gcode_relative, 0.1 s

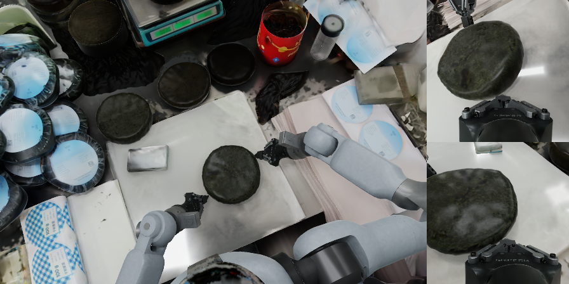R 360 -297 31, 32 48 -82, 84 -55 1, 0. L 298 -90 28, 25 -59 -77, -89 17 -42, 0. Camera 78 -15 1277, 30 -13 -95, -40 -92 0

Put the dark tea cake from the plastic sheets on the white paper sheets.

T1 G91 G1 X-0.5 Y1.0 Z0.2
T2 G91 G1 X0.2 Y-0.9 Z0.5
